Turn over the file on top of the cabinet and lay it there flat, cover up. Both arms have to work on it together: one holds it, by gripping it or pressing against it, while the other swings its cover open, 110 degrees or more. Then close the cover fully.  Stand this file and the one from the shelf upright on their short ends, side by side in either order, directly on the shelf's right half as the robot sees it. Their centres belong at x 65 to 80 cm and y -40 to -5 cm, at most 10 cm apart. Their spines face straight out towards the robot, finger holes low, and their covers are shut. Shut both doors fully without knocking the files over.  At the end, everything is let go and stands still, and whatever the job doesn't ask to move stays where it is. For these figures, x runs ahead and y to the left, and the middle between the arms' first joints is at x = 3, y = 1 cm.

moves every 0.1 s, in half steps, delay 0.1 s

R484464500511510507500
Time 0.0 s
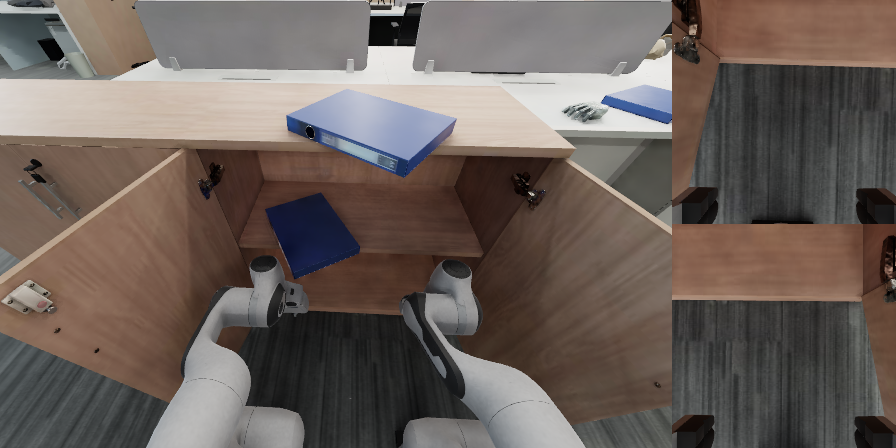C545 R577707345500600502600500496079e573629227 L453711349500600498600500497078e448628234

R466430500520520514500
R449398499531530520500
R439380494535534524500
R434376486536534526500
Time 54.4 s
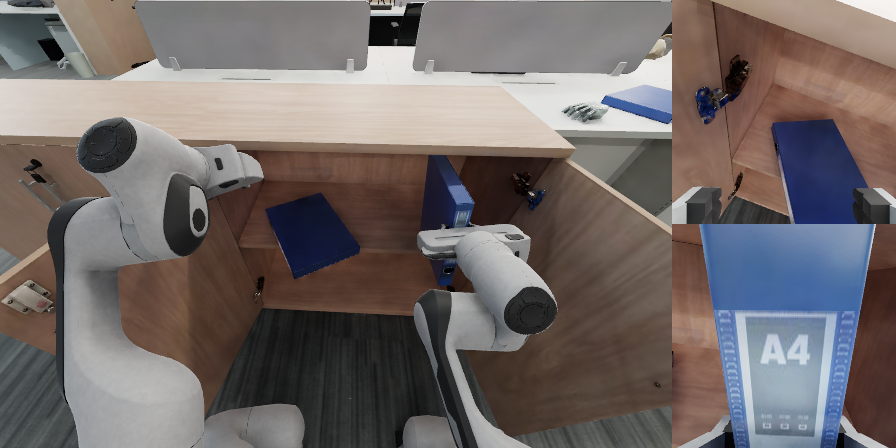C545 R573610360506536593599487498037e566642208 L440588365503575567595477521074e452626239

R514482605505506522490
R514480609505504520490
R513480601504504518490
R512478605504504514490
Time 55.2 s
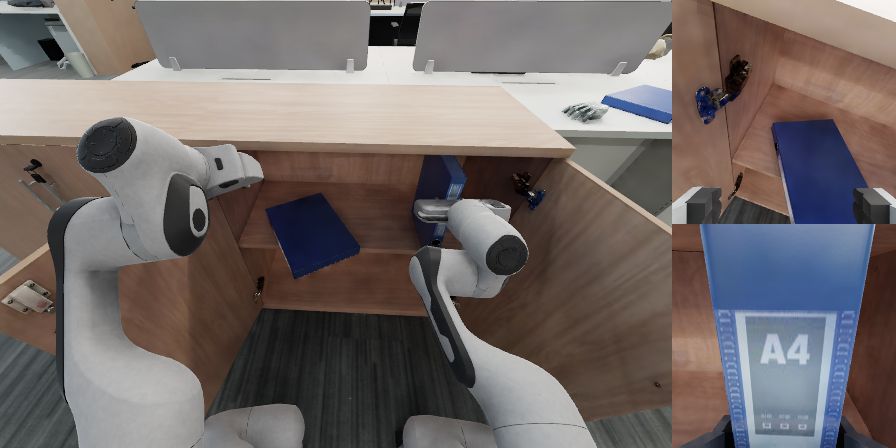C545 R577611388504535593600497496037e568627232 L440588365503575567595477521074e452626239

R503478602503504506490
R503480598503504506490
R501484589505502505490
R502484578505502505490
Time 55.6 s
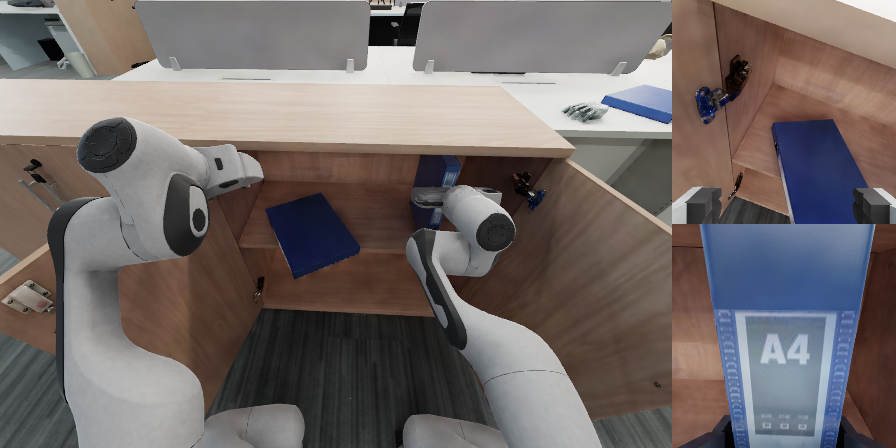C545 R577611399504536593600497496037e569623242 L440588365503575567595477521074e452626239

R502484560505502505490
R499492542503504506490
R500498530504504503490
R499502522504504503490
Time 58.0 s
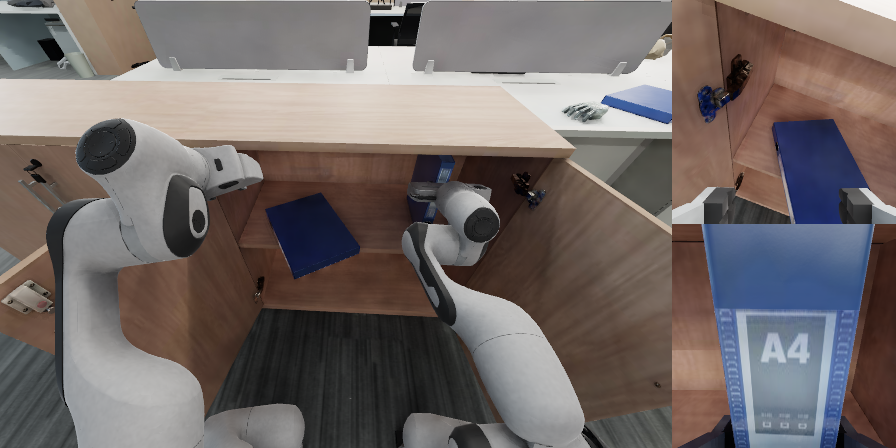C545 R577615408505534594600500494037e569622251 L440588364503574567595477522048e453627238

R503502496 L492446441512498486463
R503502496498498500522 L492442439512498484484
R503502496498498500522 L494438438512500482500
R503502496498498500517 L496432438513500478500
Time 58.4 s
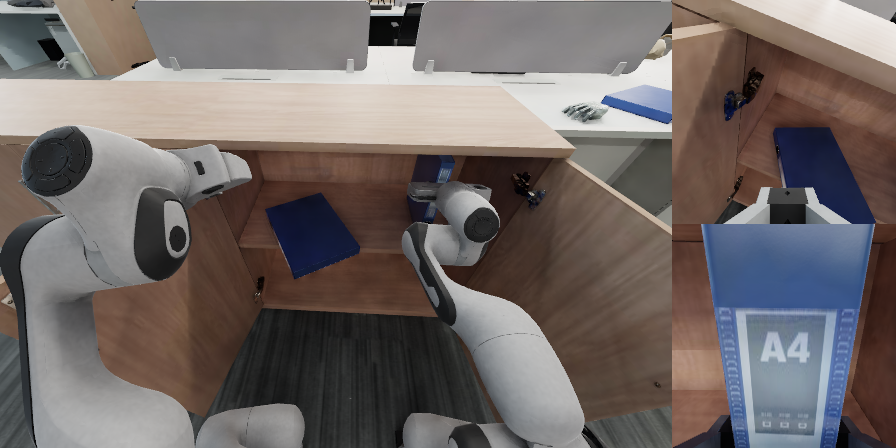C545 R577616408505534594600500494058e569622251 L438580353502568573593472524000e453629232

R501496494 L498442452510502481500
R501490492 L494440450511502478500
R503490492 L491436449511502476500
R503490492 L487430443513502476500
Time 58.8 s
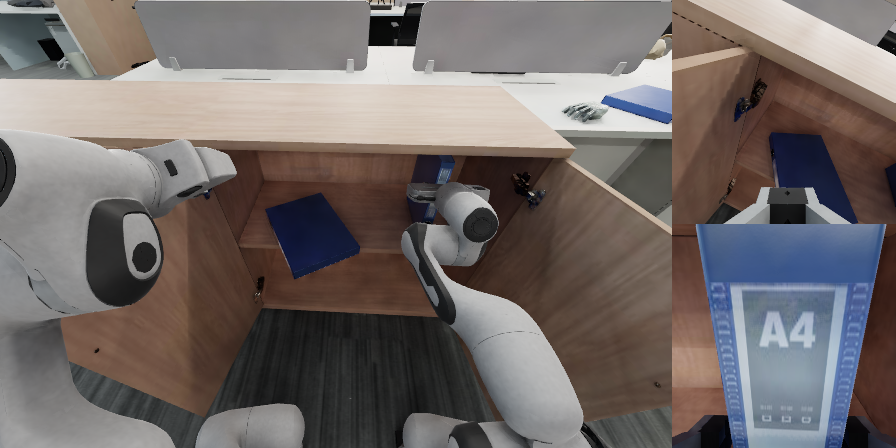C545 R577616409505535594600500495058e569622251 L437573346505564577591465524000e453631229

R503490492 L476424441512500472500
R501492492 L468422442514500470500
R501494494 L469430452512500470500
R500496484 L459432461512500468500
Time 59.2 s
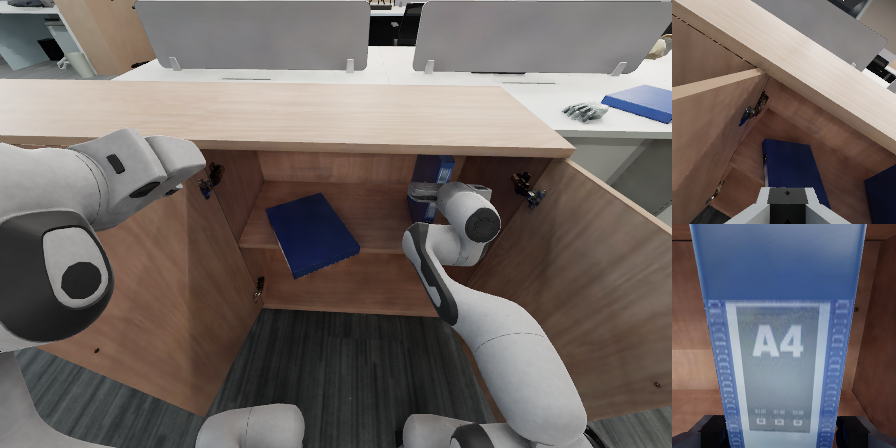C545 R578615408505534594600500495058e570622251 L432564336508557582585454524000e452631228

R499498474 L451432468512500466500
R498500470 L453438478510502468500
R497504462 L444438489510502466500
R498506456 L438438502509502462500
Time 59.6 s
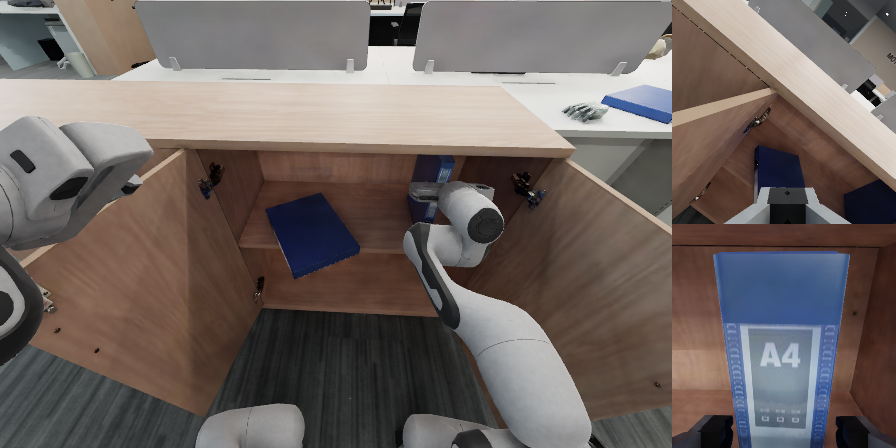C545 R578613405505534594600499495058e570622248 L423556328512549586576440524000e449631228

R498510456 L437440512509502462500
R497508448 L430440519509502462500
R496508442 L426440522507502463500
R498506438 L426440522507502463500
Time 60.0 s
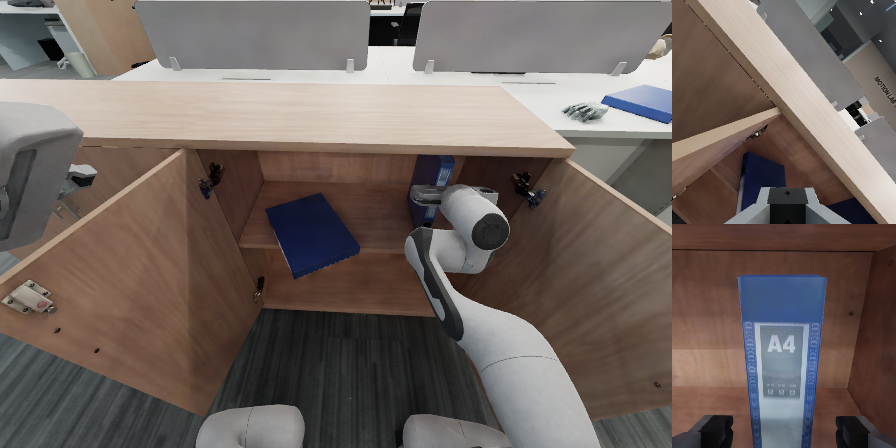C545 R577612400505534594600499495058e569623243 L412551327516543589565427523000e445630231

R497506428 L422446522507502463500
R496504420 L422450522507504463500
R497506428 L438458522506504469500
R495510418498500500517 L450470521503508473500
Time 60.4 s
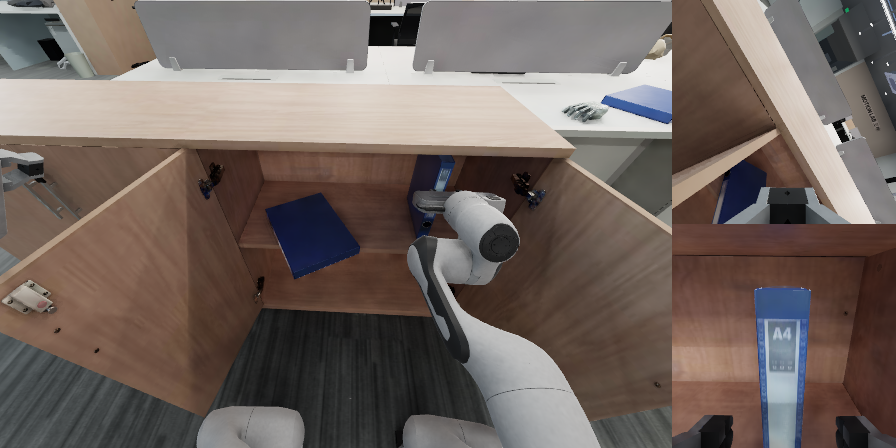C545 R577610390505534594600500495058e568626234 L396546327523535591547414521000e438627238

R496514410498500500517 L462480519501510478500
R495516400498500500510 L464488519499512478500
R496516420 L480488517500510486500
R495516416 L484500518500514488500
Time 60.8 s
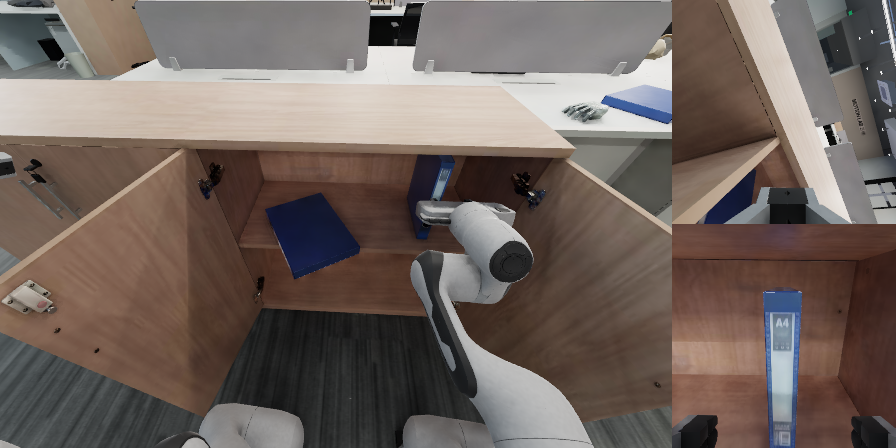C545 R577610380505534594600500495075e568630225 L388547327528532590538410521000e433627242

R495518412 L490510515498516488500
R494518404 L486522514496520486500
R496516422 L492516515498518488500
R495516418 L494530515497522490500
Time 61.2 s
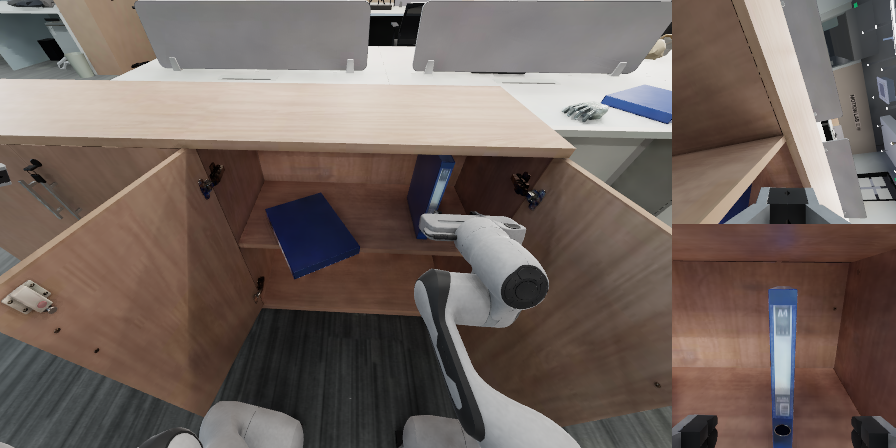C545 R576610368505534594600500495075e567637214 L384551327534532588533408521000e429628242

R495516414 L500544514497526490500
R494516406 L500562512497532490500
R494516424 L503548508501530494500
R496516450 L504556503501534494500
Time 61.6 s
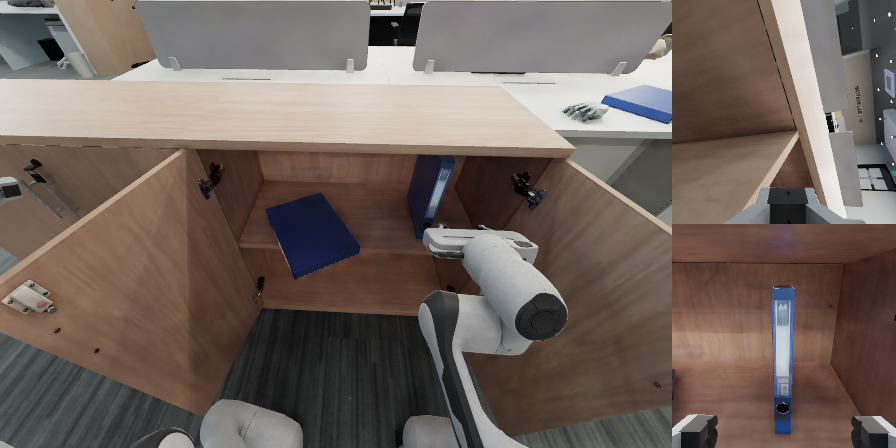C545 R575610354505534594600500495075e566645205 L380560328542536583530408524000e427629242

R497516476 L506564499501536494500
R499516494 L506572499499540494500
R498514502 L506560501501534496500
R499512504 L506552503503532496500
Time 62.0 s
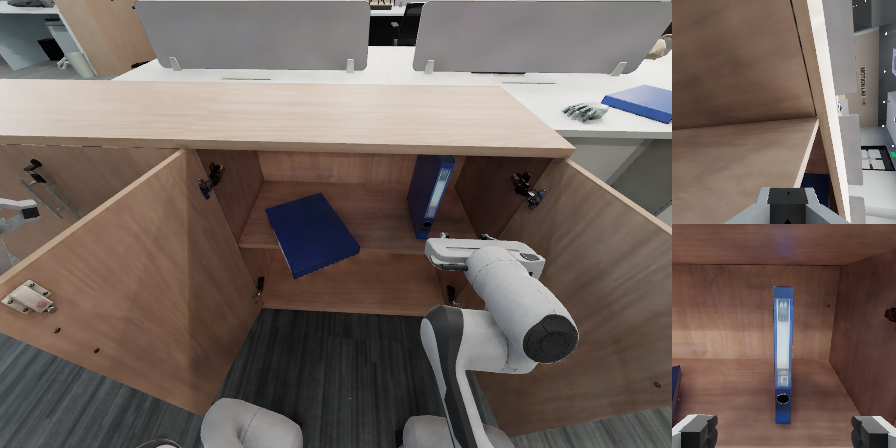C545 R575611351505534594600500495075e566649201 L379572328553538576530408525000e424631239

R498508502 L508544503503530496500
R498504502 L508538503504528497500
L508532503506524497500
L506524503506522497500
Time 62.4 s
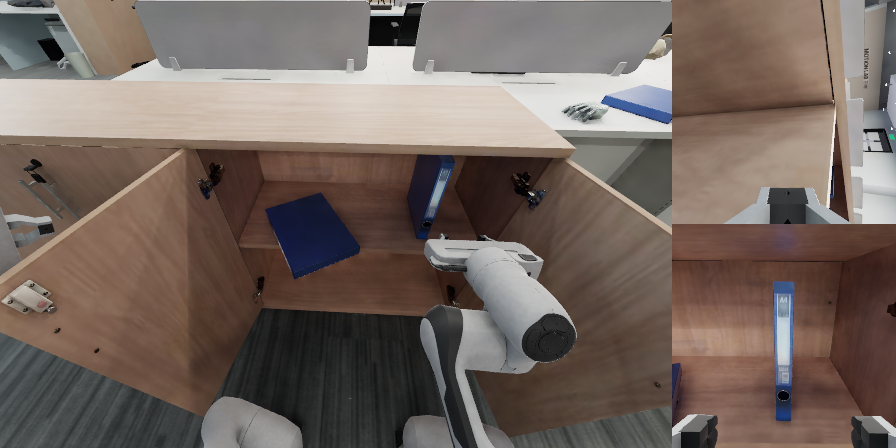C545 R575612351504535594600500495075e566649201 L378579328559539571530408525000e422632237

L508518501506520499500
L506514501506518499500
L506510501506516499500
L506510503506516499500
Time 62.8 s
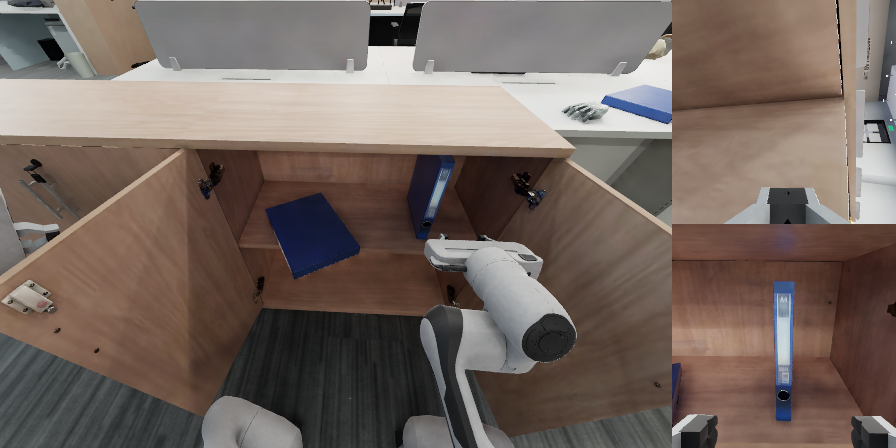C545 R575612351504535594600500495075e566649201 L378583327564539567530408524000e420633236

L506512503506516499500
L506508503506516501500
L506502503506514501500
L506496503506512501500
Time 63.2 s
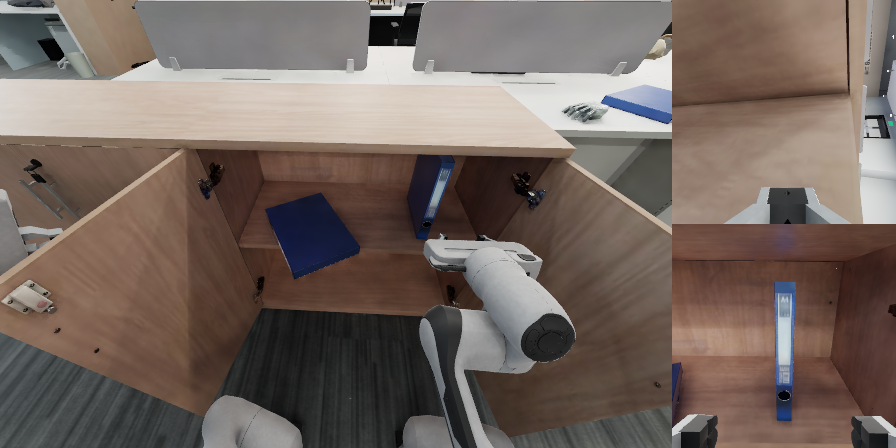C545 R575612351504535594600500496075e566649201 L378585327565539565530408524000e420634236

L504494503508510501500
L504492503508510501500
L504492503508510501500
L504492503506508501500
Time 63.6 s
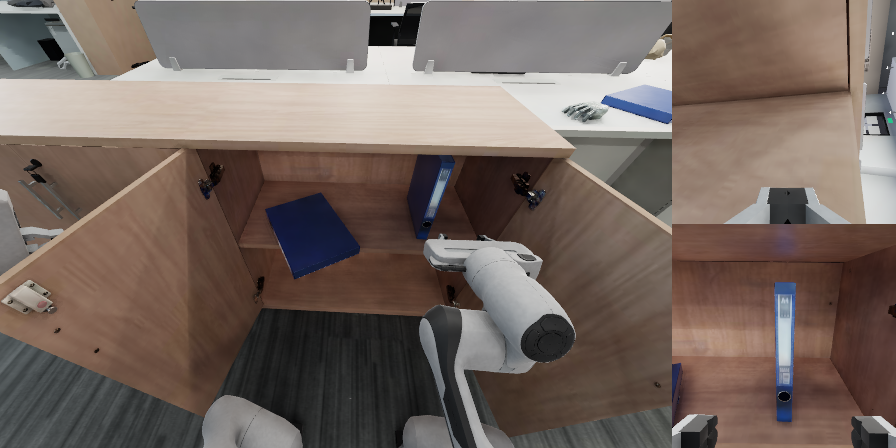C545 R575612351504534594600500496075e566649201 L378586328567538564531408522000e419634236

L504492501504506499500
L502492500
L500492498
L499492496
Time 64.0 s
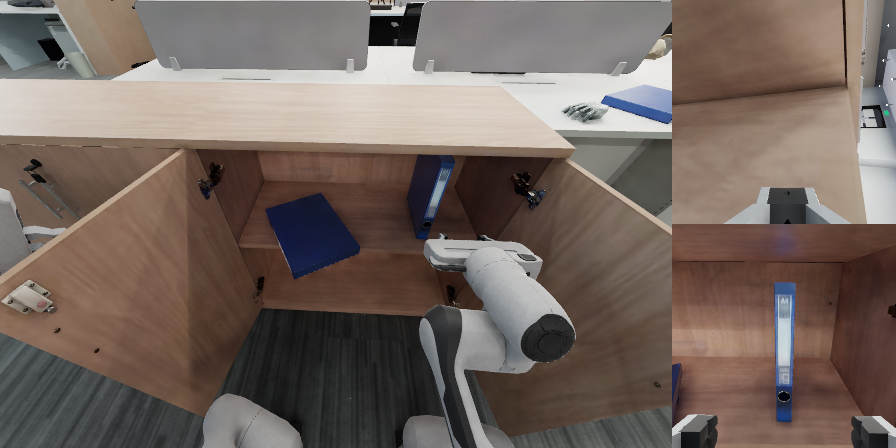C545 R575612351505534594600500495075e566649201 L379586328569537562532407520000e417635236

L500492498
L500496500
hold
L501500504
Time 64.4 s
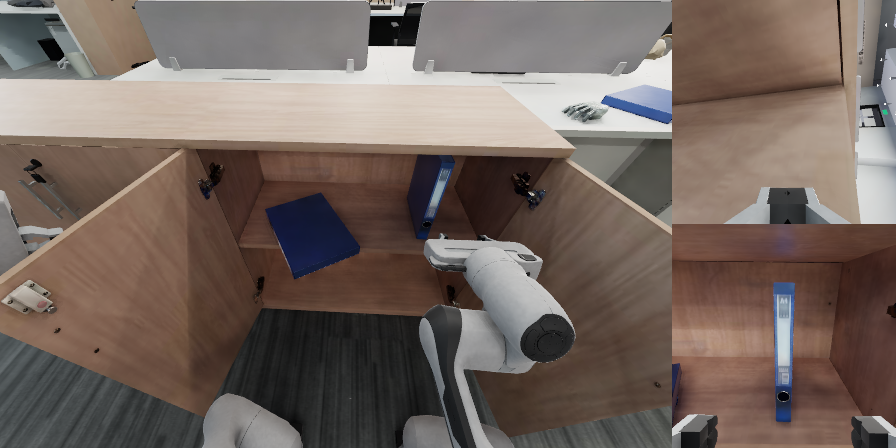C545 R575612351505534594600499495075e565649201 L379585327569536563532407519000e417635236

L501500504
L501502504
L501502504
L501502504
L501502504
L501502504
L499502504
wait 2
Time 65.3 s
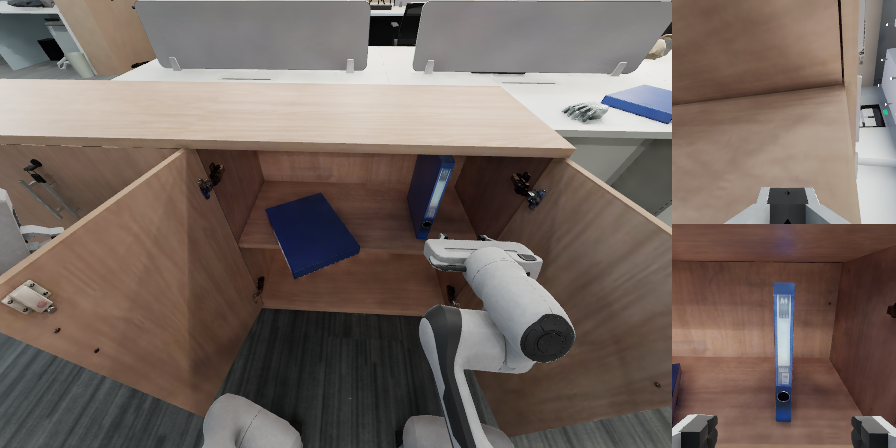C545 R575612351505534594600499495075e565649201 L379585328569537562532407520000e417634236

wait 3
R495504505498500500500e502498502
R480518517491498495500e507488509
R456542532478494487500e513474523
R430570551463490477500e523456539
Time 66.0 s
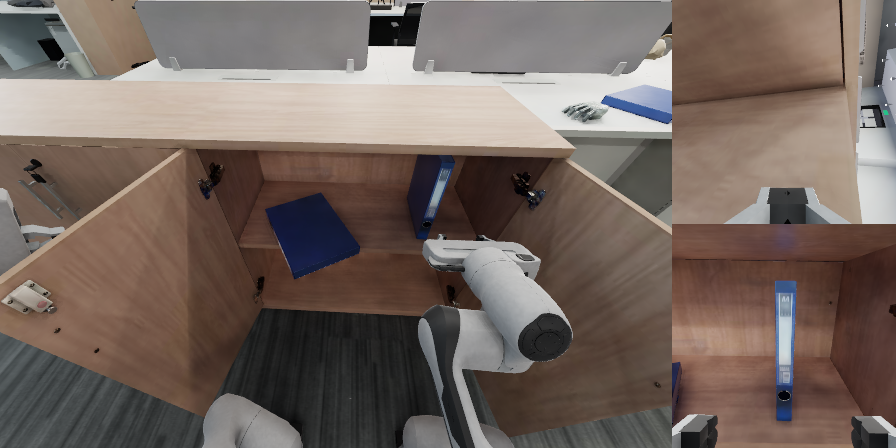C545 R574613352505536593600498496075e566649202 L379585328569537563532407520000e417634237

R406596565449488466500e534438558
R386612571440486457500e543422579
R374624571435488448500e545410601
R369630563433488438500e542404620
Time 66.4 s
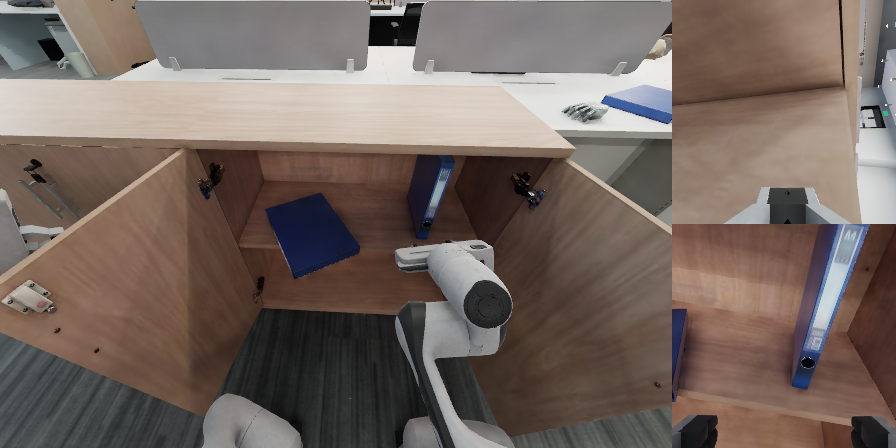C545 R560630359508556582598481504075e568643207 L378585328569537563532407520000e418634236

R368630554434490430500e532404639
R370624543441492421500e522408652
R373610533450494414500e507416664
R372592525464494408500e494428672
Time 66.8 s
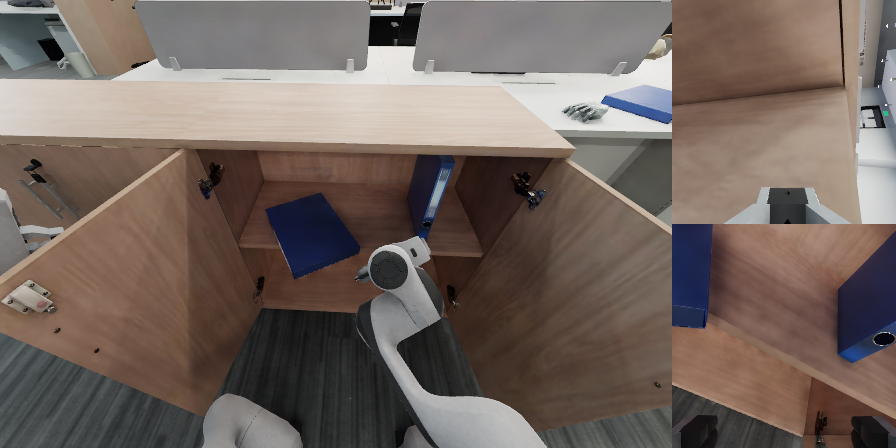C545 R540653364528574561584450522075e572631223 L378585328569537563532407520000e418634236

R369570519480492406500e478442674
R363546514496490410500e462456674
R354526507511488416500e449472668
R345506500524488424500e436486660
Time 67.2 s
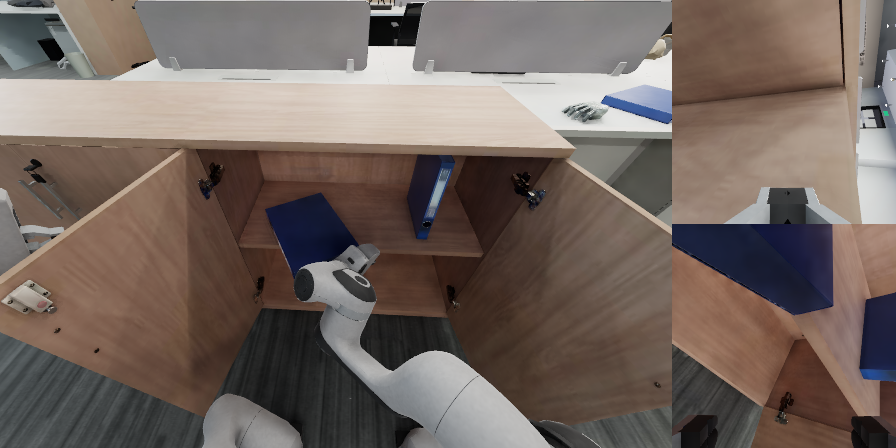C545 R520667363557560556550421535075e569623244 L379585328569537563532407520000e418634237

R338492493534486433500e425498649
R333482486541484446500e417510634
R336478477545482458500e415520620
R347476470546482470500e416526602
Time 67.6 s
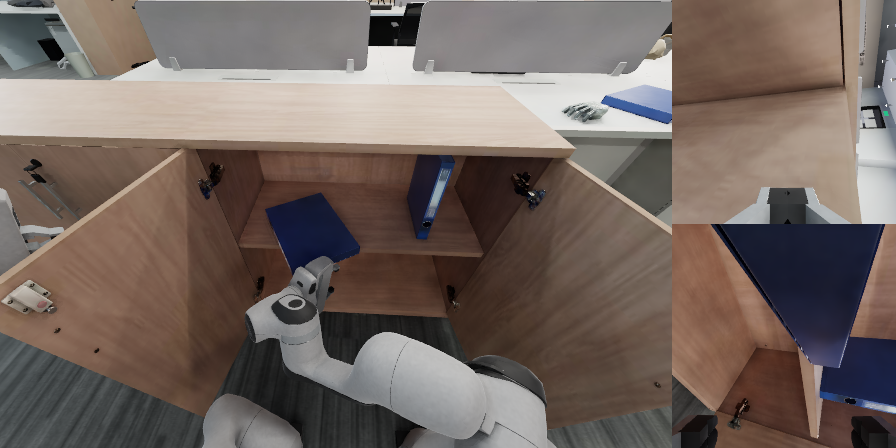C545 R497669359566530569515405527075e561622263 L378585328569537563532407520000e418634236

R362474466546484480500e422528585
R385474467541488489500e430528570
R410474475536492495500e442526554
R438474486528496498500e457520540
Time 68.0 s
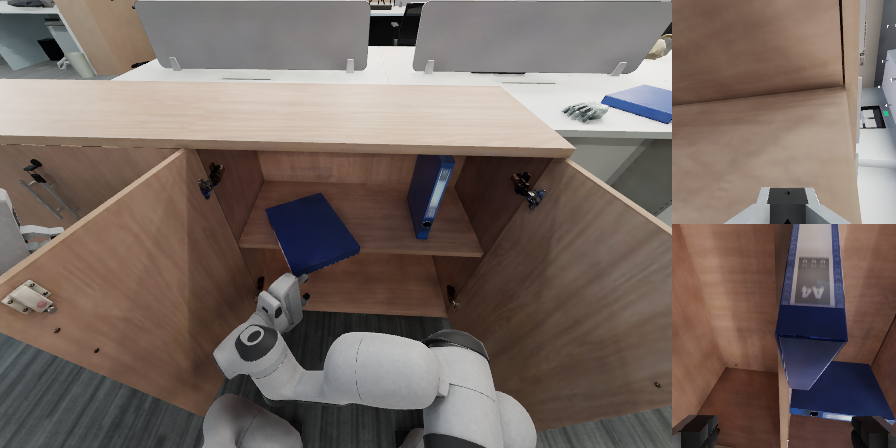C545 R478669352561509579500401511075e551625273 L378585328569537563532407520000e418634236

R461476497522500501500e471514528
R478476503516502502500
R489474506514502502500
R491474505514502502500
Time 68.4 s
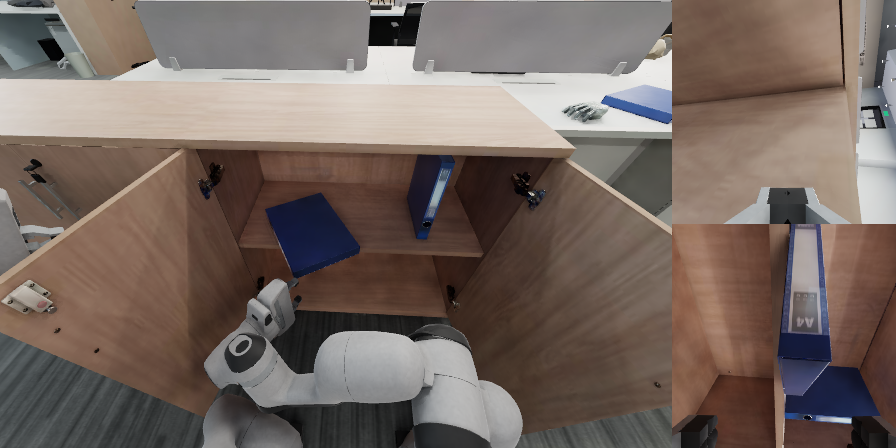C545 R473669350559505581499400507075e548626277 L378585328569537563532407520000e418634236

R491474505514502502500
R491474505514502502500
R493480505512502502500
R492490503508502501500
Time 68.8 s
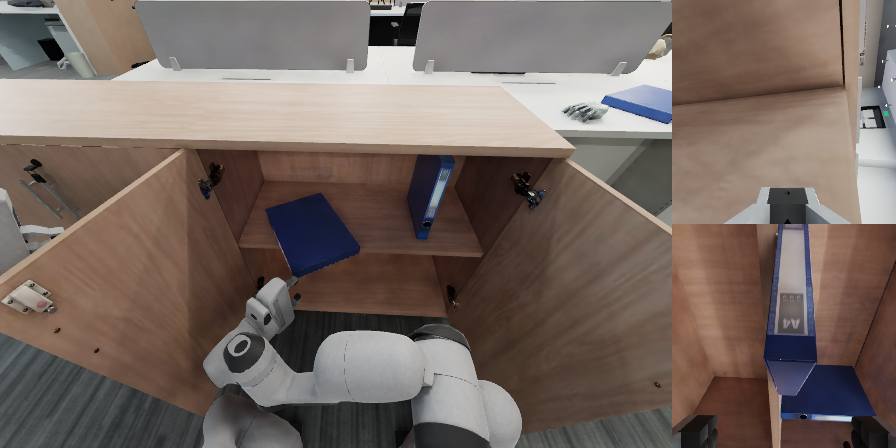C545 R472666350559501581500400502075e547627277 L379585328569537563532407520000e418634237

R494498503
R498502502
hold
hold
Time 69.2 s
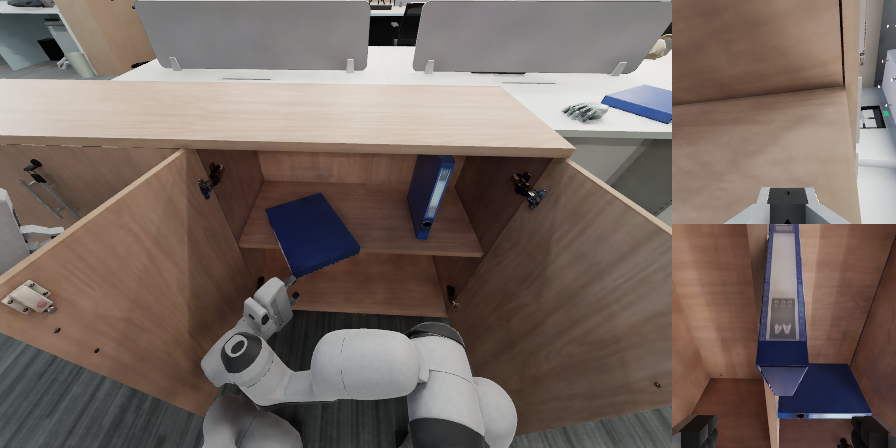C545 R471666350560500580500400500075e546627278 L379585328569537563532407520000e418634237

hold
hold
hold
hold
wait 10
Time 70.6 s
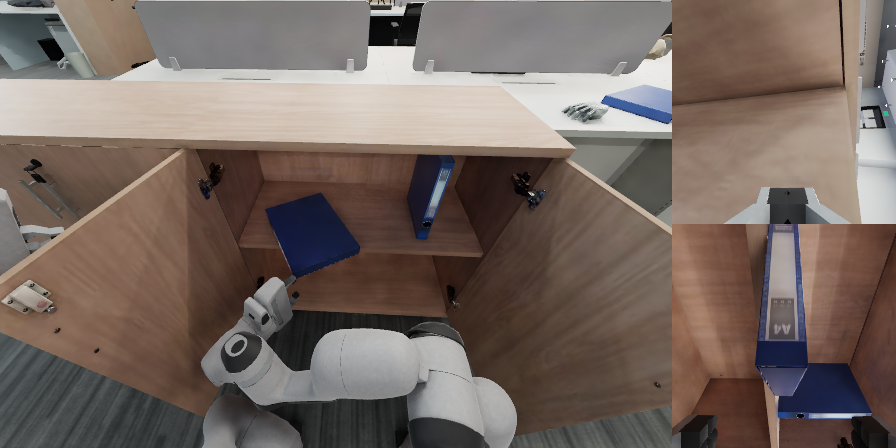C545 R471666351560500580500400500075e546627278 L379585328569537563532407520000e418634236

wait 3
R487500526498504500500
R475500554498508500500
R471500556498508500500
R457504574496512501500
R446510582496514501500
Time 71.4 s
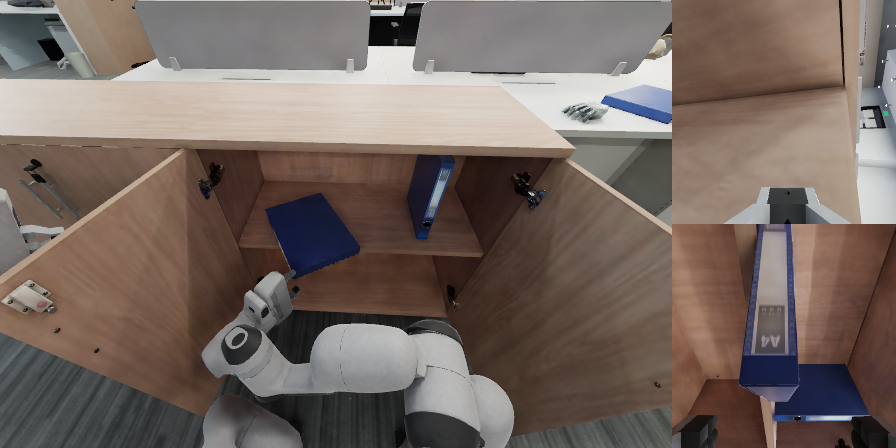C545 R470664357561499579500400498075e544629282 L379585328569537563532407520000e418634236

R449512569496514501500
R449516573496514503500
R453516571496514503500
R460512562496512503500
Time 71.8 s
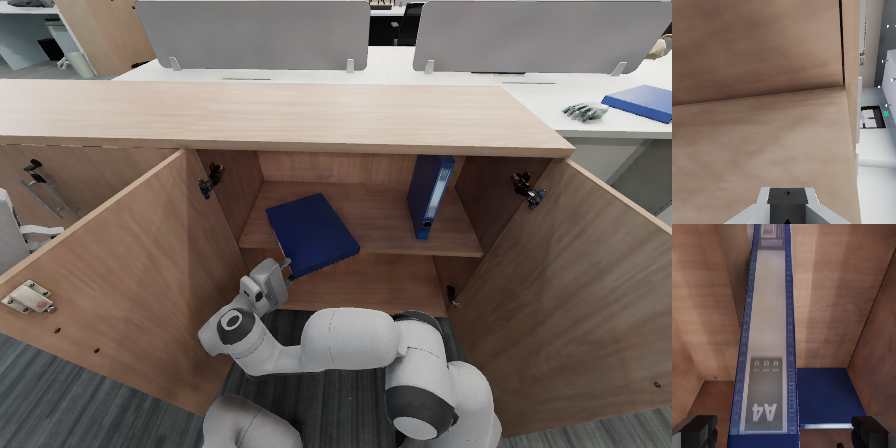C545 R465664367565498576499400498075e538634289 L379585328569537563532407520000e418634236

R471510558494512501500
R481510553496510501500
R486508546496508501500
R489508536496506501500
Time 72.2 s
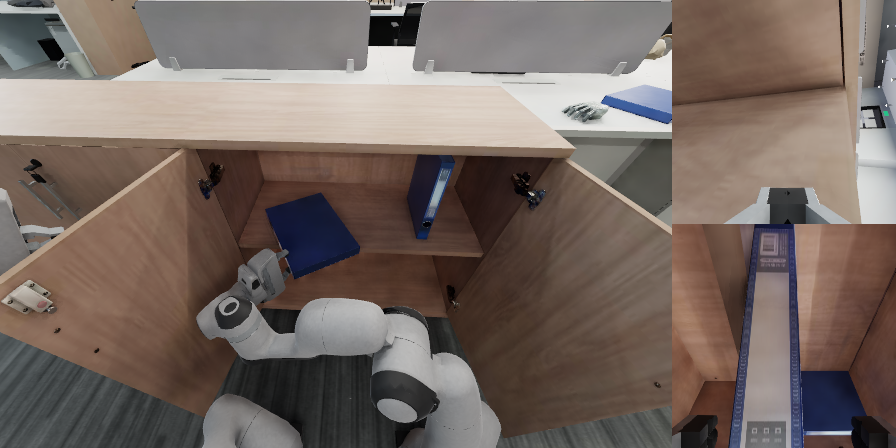C545 R463664373567499574499400499075e534638293 L379585328569537563532407520000e418634236

R490508530
R491508527
R494508529
R496510531
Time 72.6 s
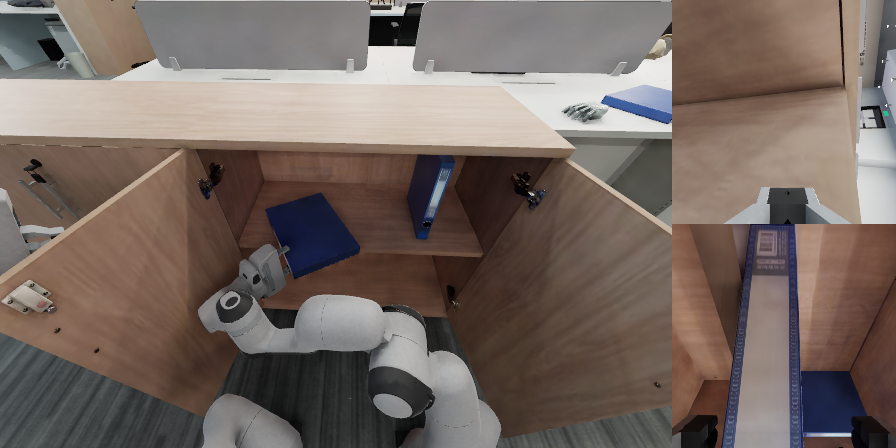C545 R464664376569499573499400499075e534639295 L379585328569537563532407520000e418634236

R496512535
R497512537
R494512533
R491512527
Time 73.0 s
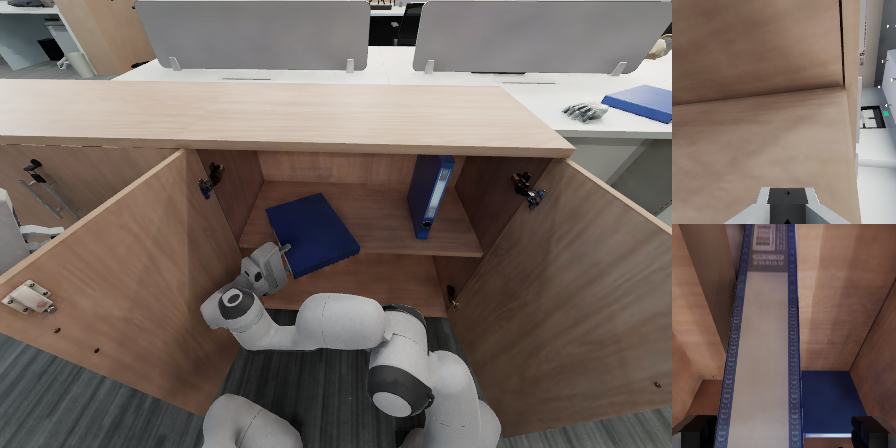C545 R465664378569498572499400499075e534640295 L379585328569537563532407520000e418634236

R489512522
R488512520
R490510517
R494508513
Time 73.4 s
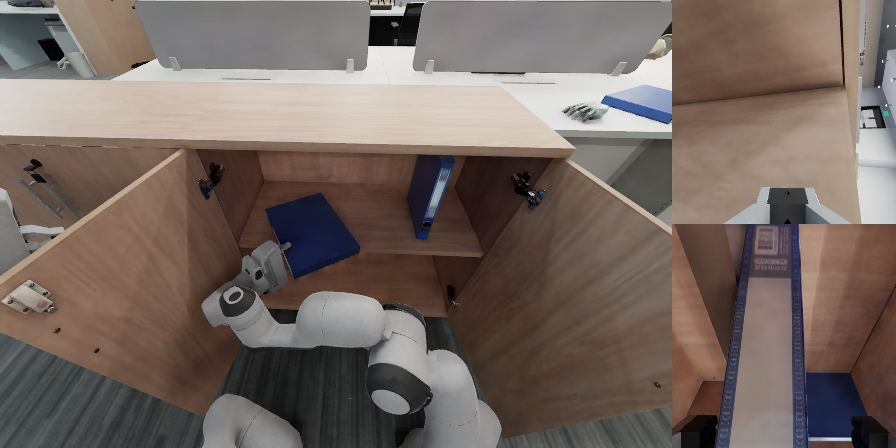C545 R465664380569499572499400500075e533640296 L379585328569537563532407520000e418634236

R497504506
hold
R499498496
R499496494
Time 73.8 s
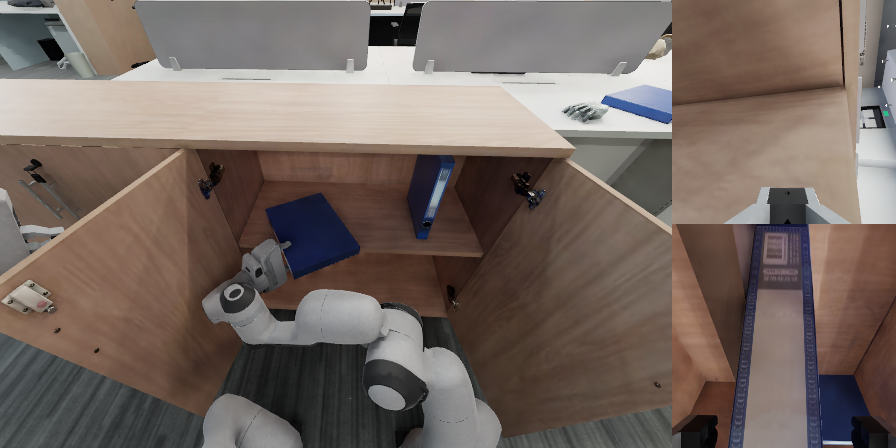C545 R464666382569500572499400501075e532642298 L379585328569537563532407520000e418634236

R501498494
R503498496
R504498497
R504498497
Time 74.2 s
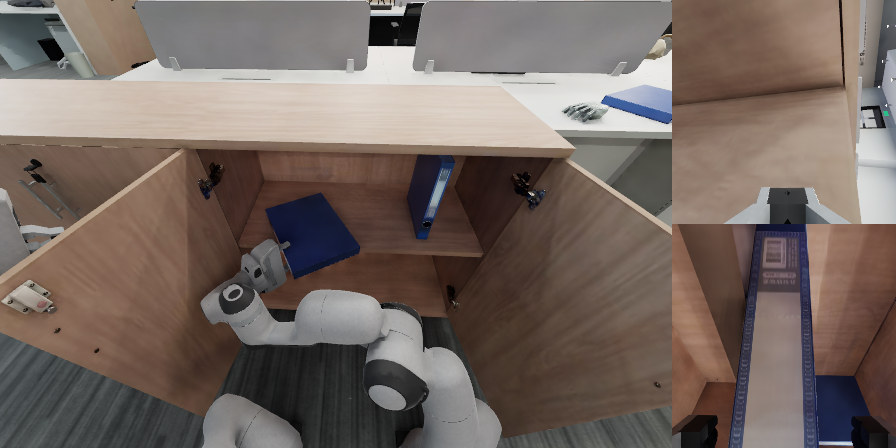C545 R464665381569500572500400501075e533642297 L379585328569537563532407520000e418634236

R504498497
R504498497
R504498497
R504498497
R504498497
R504498497
R504498497
R504498497
R504498497
hold
R502500498502500500460
R502500498502500500460
R500500500502500500473
R500500500502500502494
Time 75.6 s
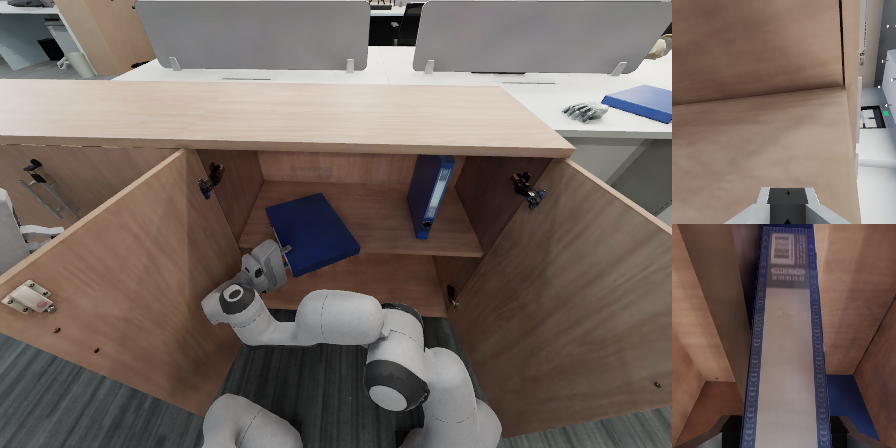C545 R464665381569500572499400501039e533641297 L379585328569537563532407520000e418634236

R500500500500500502494
R500498500500500502493
R500498500500500502461
hold
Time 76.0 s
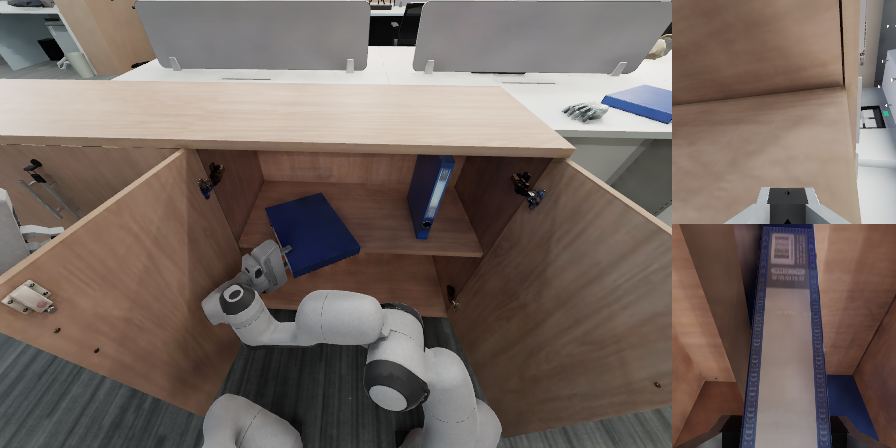C545 R464665381569500572499400501039e533641297 L379585328569537563532407520000e418634236

hold
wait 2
R506478501498498500490
R511456505496496499490
R538430511485488492490
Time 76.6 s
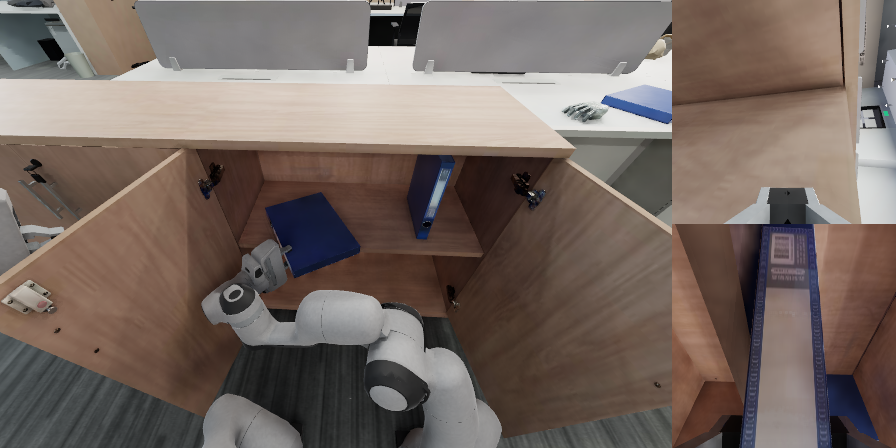C545 R464664381569500572499400500039e534640297 L379585328569537563532407520000e418634236

R563412520472478486490
R587404521463472479490
R603402517460470475490
R608406510462468471490
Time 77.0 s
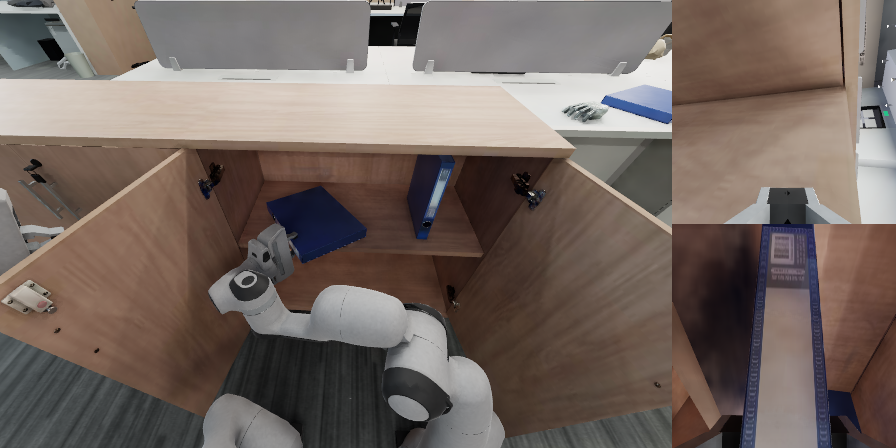C545 R471652386562506578494401512039e543633291 L379585328569537563532407520000e418634236

R606414506464468468490
R604422507465468466490
R602426509465468464490
R600428511467468464490
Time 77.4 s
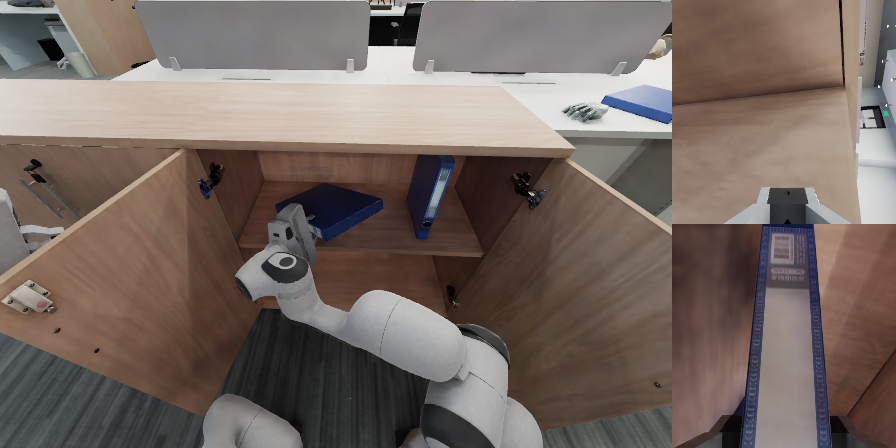C545 R489636390549514586473408529039e558623273 L379585328569537563532407520000e418634236

R599426513467468466490
R597428514469468466490
R593430514471468465490
R585434515473468463490
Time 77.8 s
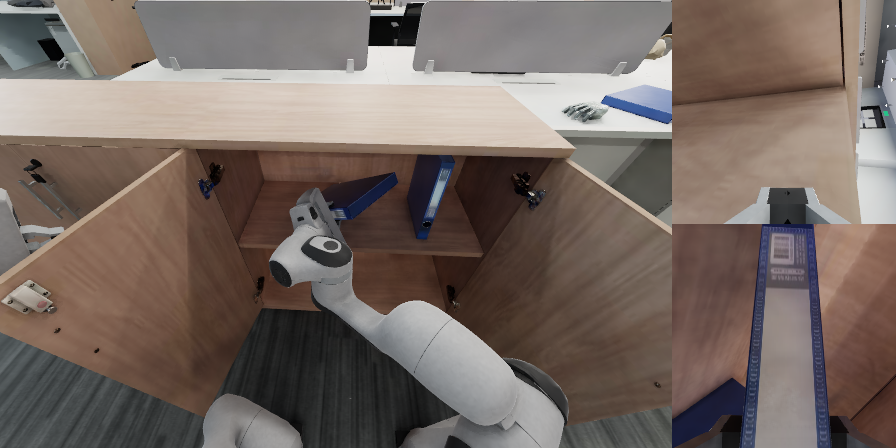C545 R502627393539519590455419537039e565621261 L379585328569537563532407520000e418634236

R577436516473468463490
R569440517475466463490
R563442520475466463490
R563446520479466462490
